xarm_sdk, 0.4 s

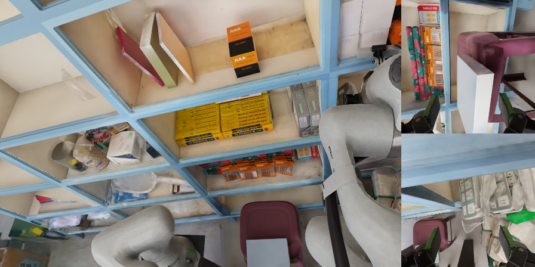R 346 -361 284, 48 1 -88, -3 -100 -3, 87. L -33 -63 -367, 95 3 -30, -30 -9 -95, 88. Camera -158 -197 1006, 51 34 -79, 10 -94 -33
right.set_servo_cartesian([345.9, -361.3, 283.8, -178.2, -28.6, -2.4])
right.set_gripper_position(848)
left.set_servo_cartesian([-33.4, -62.6, -366.8, -107.6, -4.5, -86.8])
left.set_gripper_position(850)

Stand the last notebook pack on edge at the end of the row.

right.set_gripper_position(849)
left.set_servo_cartesian([-35.5, -56.0, -371.2, -107.1, -0.2, -84.8])
